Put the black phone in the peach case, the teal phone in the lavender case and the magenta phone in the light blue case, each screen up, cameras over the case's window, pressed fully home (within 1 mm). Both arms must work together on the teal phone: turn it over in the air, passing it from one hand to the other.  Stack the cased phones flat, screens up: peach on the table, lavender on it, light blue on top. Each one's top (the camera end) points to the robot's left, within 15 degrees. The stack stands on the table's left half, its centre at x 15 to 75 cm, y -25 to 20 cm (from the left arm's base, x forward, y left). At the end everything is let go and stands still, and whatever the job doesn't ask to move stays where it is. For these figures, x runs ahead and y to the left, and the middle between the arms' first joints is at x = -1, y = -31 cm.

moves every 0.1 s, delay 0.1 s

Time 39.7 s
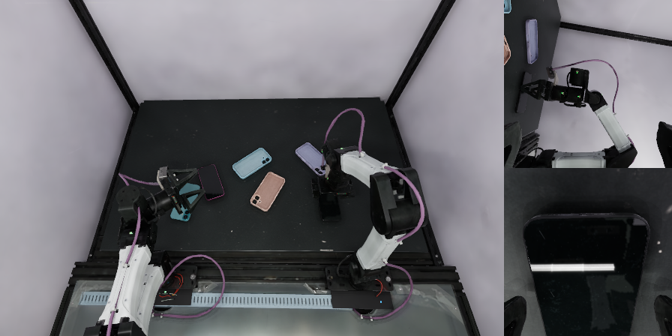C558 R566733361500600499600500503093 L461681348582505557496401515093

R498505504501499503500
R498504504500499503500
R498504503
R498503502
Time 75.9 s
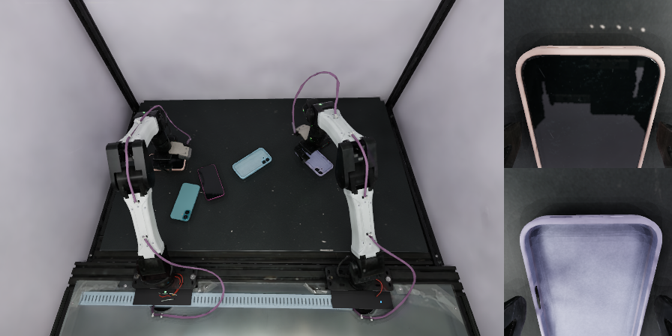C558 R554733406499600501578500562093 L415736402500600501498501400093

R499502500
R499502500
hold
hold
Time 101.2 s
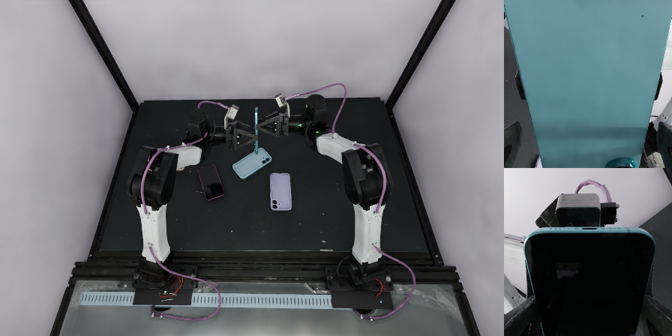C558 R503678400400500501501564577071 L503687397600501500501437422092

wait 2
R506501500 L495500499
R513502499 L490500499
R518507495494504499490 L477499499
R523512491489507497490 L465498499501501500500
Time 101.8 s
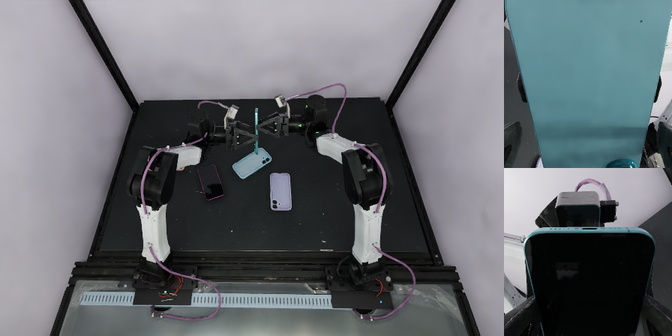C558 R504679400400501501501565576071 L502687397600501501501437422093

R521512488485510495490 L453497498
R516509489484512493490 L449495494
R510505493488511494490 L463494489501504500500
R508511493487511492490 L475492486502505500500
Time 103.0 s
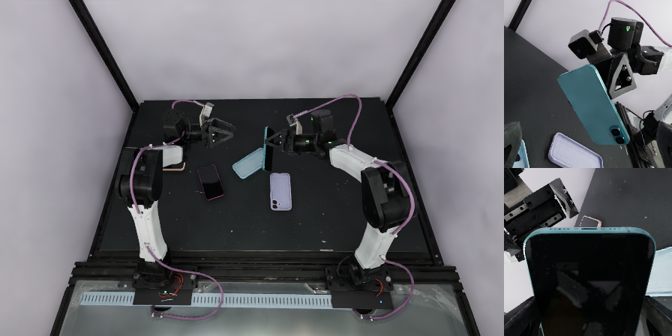C558 R513693391409533525540584536071 L483686399600500503502439421093

R507525483485507481490 L498497496
R507523483486507480490 L498499498
R507519484487506479490 L499503500
R507514486489506478490 L500505500
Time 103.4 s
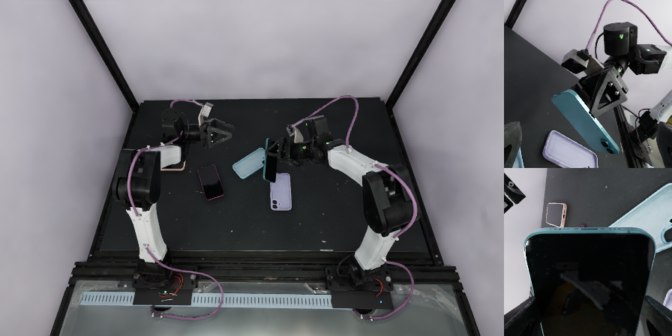C558 R515702386419554524558579518071 L482684397600500501501439421093

R507511486490505478490 L500504501
R508513486490504476490 L500502501
R510516484489504475490 L501501501
R510519484489503473490
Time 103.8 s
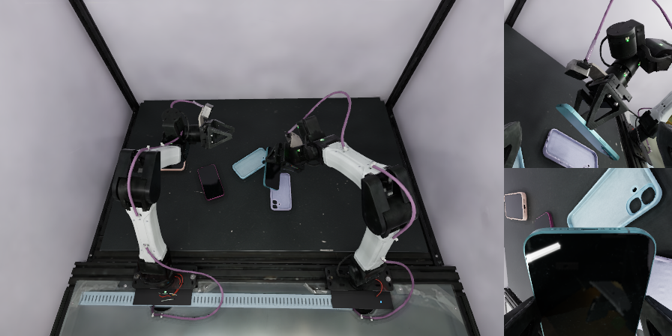C558 R516707382434572521575566506071 L482685397600500501501438421093

R511524483488503472490
R512530482487502470490
R514533481486502469490
R515533481486502469490
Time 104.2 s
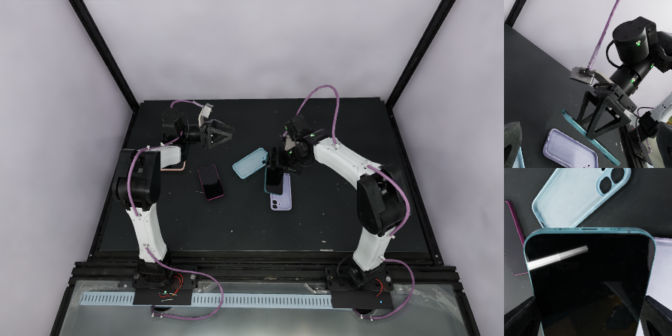C558 R517711378454587516588547502071 L482685397600500501501438421093

R516528482488502471490
R515523485490501476490
R514519487491501479490
R512516489492501482490
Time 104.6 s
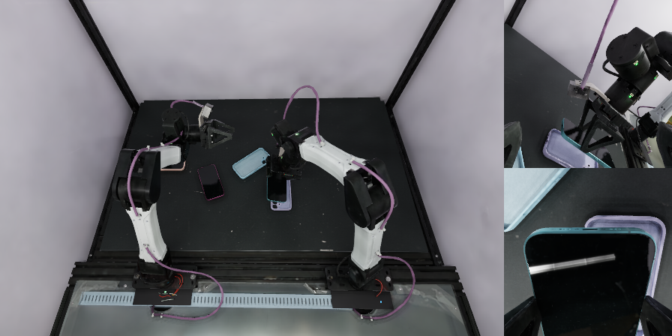C558 R519718374475597509597525499071 L482685397600500501501438421093

R511515490493500483490
R510515489493500484490
R509513489493500486490
R509512490494500486490
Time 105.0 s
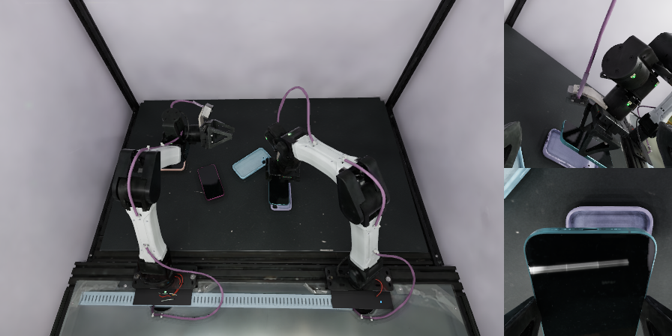C558 R520721372487599505599513500071 L482685397600500501501438421093

R509512490494500486490
R508510491494500488490
R507509492495500491490
R507507494495501493490
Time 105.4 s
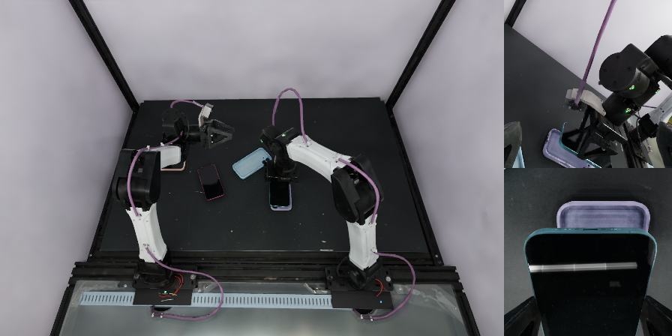C558 R521723371494600504600506500071 L482685397600500501501438421093

R507505495496501494490
R506505494496501494490
R506505495496501494490
R505505495496500495490
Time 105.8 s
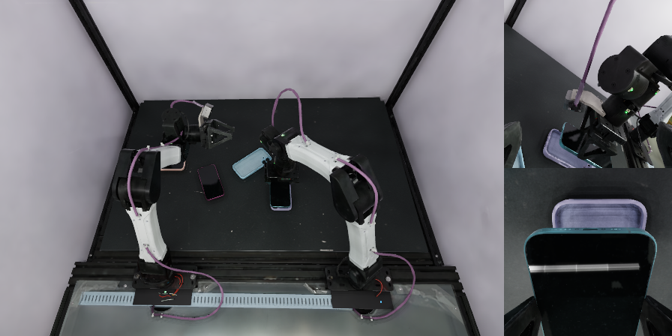C558 R521723371496600503600504500071 L482685397600500501501439421093

R504504496497500497490
R503502496
R501500498
hold
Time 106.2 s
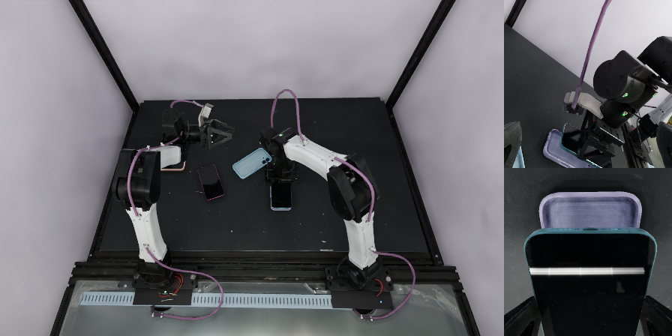C558 R522724370500600500600500500071 L482685397600500501501439421093

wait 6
R500502502
R500505504
R500509507
R500512510
R500515511
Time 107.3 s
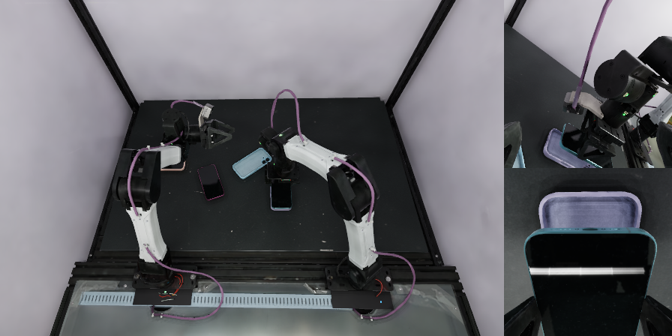C558 R522725370500600500600500500071 L482685397600500501501438421093

R500514510
R500512510
R501510509
R501511509
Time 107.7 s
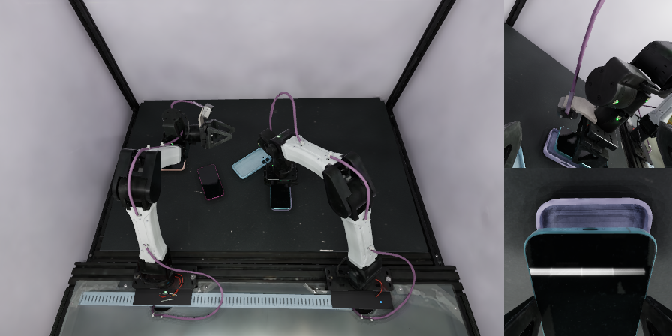C558 R522728371500600500600500500071 L482685397600500501501438421093

R502511507
R503512506
R504510504
R505509503
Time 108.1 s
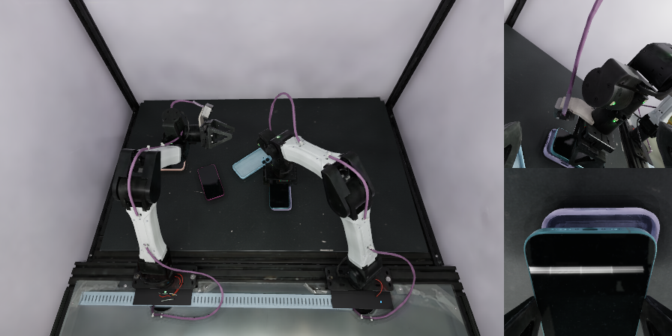C558 R521729372500600501600500500071 L482685398600500501501439421093

R506508502
R506508502
R506508502
R506508502
R506508501
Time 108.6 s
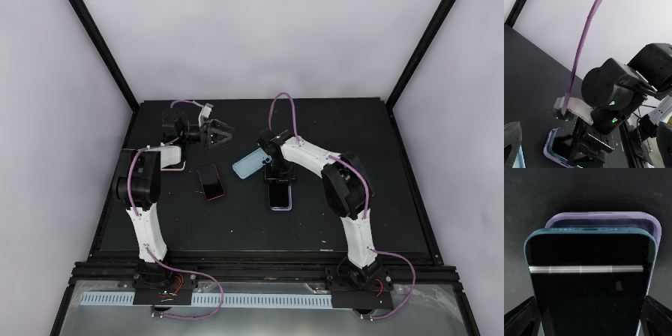C558 R521729373499600501600501500071 L482685398600500501501439421093

R505506500
R502503499
hold
hold
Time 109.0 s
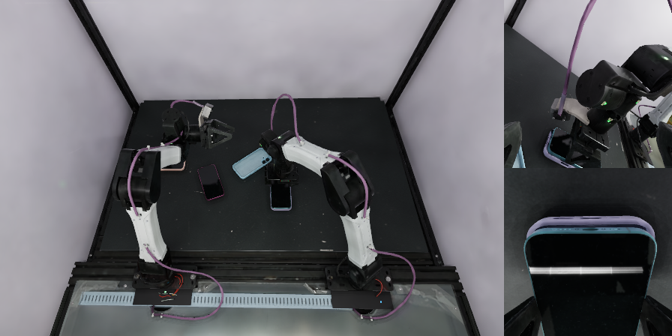C558 R522732373500600500600500500071 L482685398600500501501439421093

hold
R499499500500500500516
R499499500500500500516
R499499500500500500515
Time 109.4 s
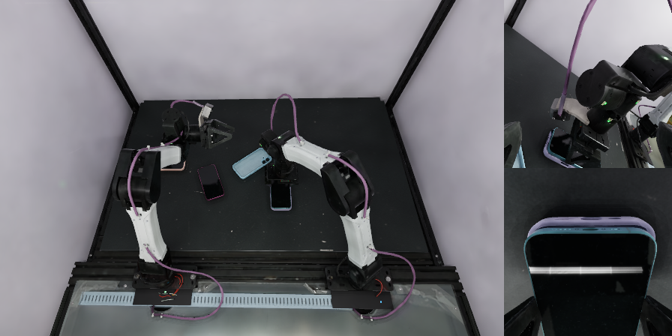C558 R522732373500600500600500500071 L482685398600500501501439421093

hold
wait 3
R499492500
R499485500
R499481500
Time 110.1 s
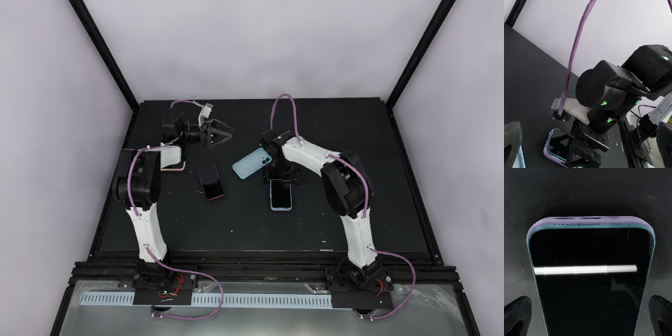C558 R522732373500600500600500500085 L482685398600500501501439421093

R499479500
R500485497
R500489494
R500491492
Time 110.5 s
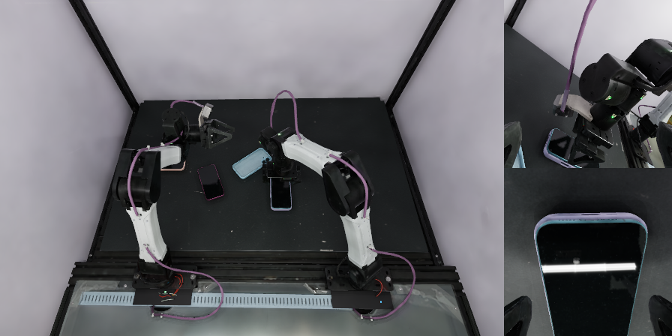C558 R522729373501600499600499500085 L482685398600500501501439421093

R500492491
R500492489
R500492488502500502500
R498491489503500503460
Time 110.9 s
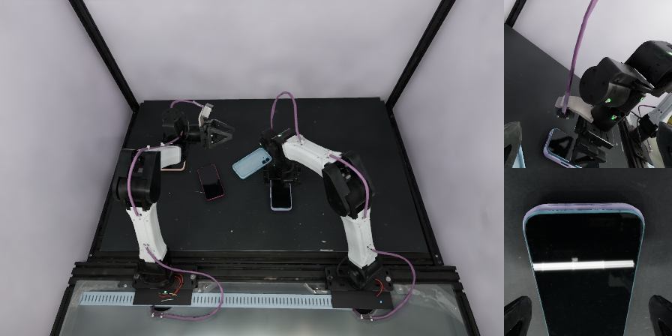C558 R523729371502600498600498500085 L482685398600500501501439421093

R497491490504501503460
R496491493504501503460
R495491496504501503482
R496491498503501503487
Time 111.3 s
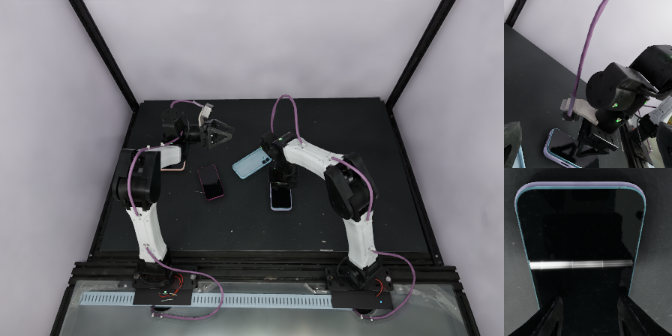C558 R524729368502600498600498501042 L482685398600500501501439421093

R497491499503502503500
R497491499503502503500
R497491499503502503500
R498491499503501502500
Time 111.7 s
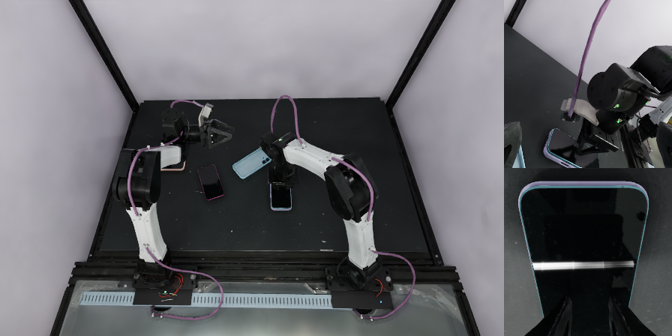C558 R523729368501600499600499501029 L482685398600500501501439421093

R497494499
R498498499
R499502498
R501503499
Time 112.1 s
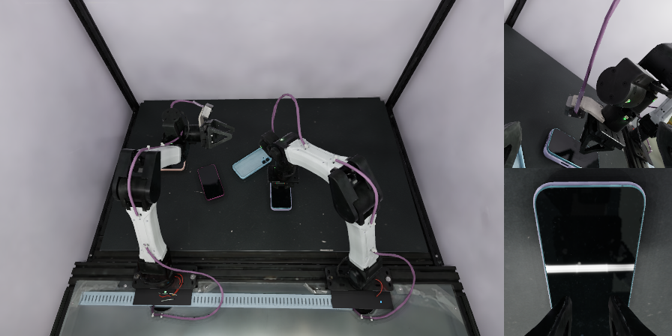C558 R523726368499600502600501500029 L482685398600500501501439421093

R501503499
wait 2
R501506500
R502513501
R501517501
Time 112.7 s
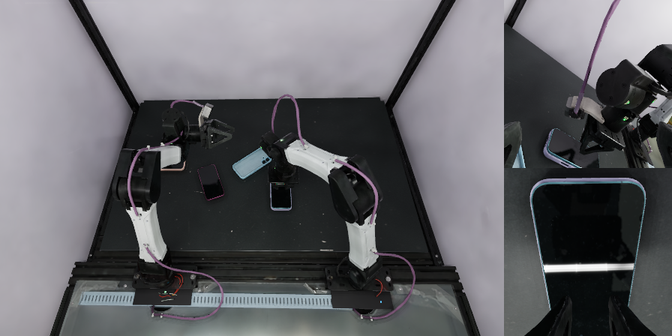C558 R523727368499600501600501500029 L482685398600500501501439421093

R501520502
R500520503
R500522503
R503528499496500498500
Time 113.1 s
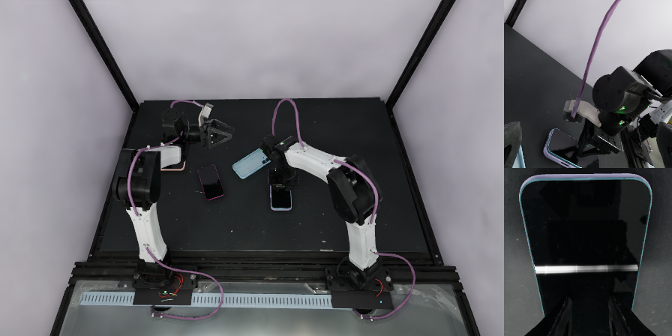C558 R523730367499600502600501500029 L482685398600500501501439421093

R505532495494500496500
R507535492493500495500
R508536492493500495500
R509540490492500495500
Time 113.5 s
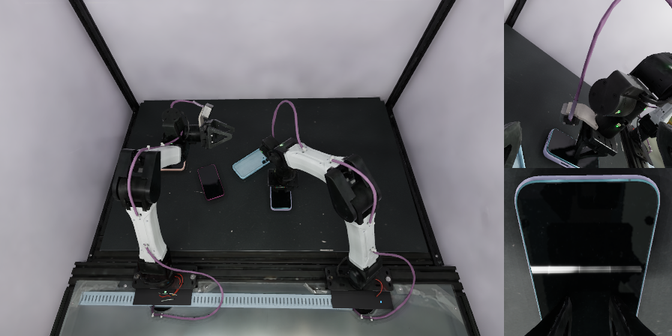C558 R523732368499600502600501500029 L482685398600500501501439421093

R511543488491500494500
R512544487491500493500
R513544485490500492500
R514549484489500492500
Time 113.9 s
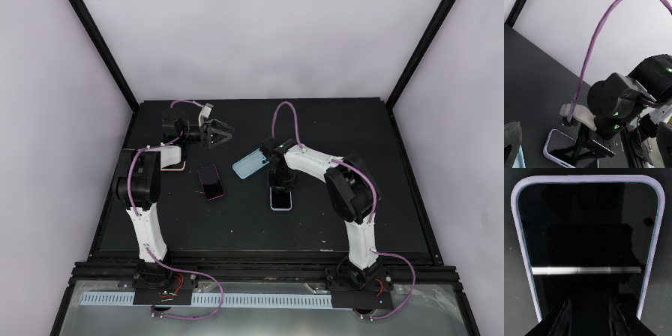C558 R523733368498600502600502500029 L482685398600500501501439421093

R515550482488500491500
R516550482488500491500
R516549482488500491500
R516548482488500491500
R515547482488500491500
R516547482488500491500
R515547482488500491500
R515546482488500491500
R515545482488500491500
R515545482488500491500
R500500500500500500500
hold
R500501500
R501502499
R501502499
R501502499
R500502499
R501502499
R500502500
R500502500
R500502500
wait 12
R500492500 L501502498498499500500
R500483500 L503503497496499500500
R500478501 L508507494490496501500
